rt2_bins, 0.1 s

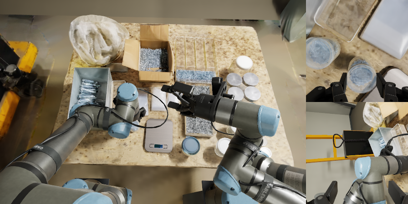R 299 -20 430, 42 85 -33, -14 -29 -95, 88. L 337 114 71, 1 0 -100, 57 -82 0, 54. Camera -14 20 1003, 45 0 -89, 2 -100 1

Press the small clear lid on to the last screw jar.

0 128 128 128 128 128 128 0 128 128 130 128 128 128 214
